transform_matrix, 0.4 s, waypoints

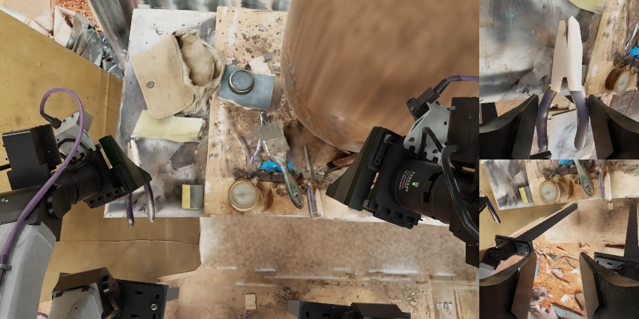R 191 -144 273, 40 38 -83, -9 -89 -45, 49. L 216 208 102, 56 -31 -76, 26 -81 53, 56. Camera 55 1 778, 32 2 -95, 11 -99 1
right matrix: 0.912 -0.088 0.402 0.191 -0.254 -0.889 0.382 -0.144 0.323 -0.450 -0.833 0.273; gripper: 0.049
left matrix: 0.784 0.261 0.563 0.216 0.496 -0.809 -0.315 0.208 0.374 0.526 -0.764 0.102; gripper: 0.056

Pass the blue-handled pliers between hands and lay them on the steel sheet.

right matrix: 0.867 -0.040 0.497 0.198 -0.143 -0.975 0.171 -0.212 0.478 -0.219 -0.851 0.290; gripper: 0.050
left matrix: 0.864 0.134 0.485 0.210 0.271 -0.936 -0.224 0.224 0.424 0.325 -0.845 0.089; gripper: 0.015
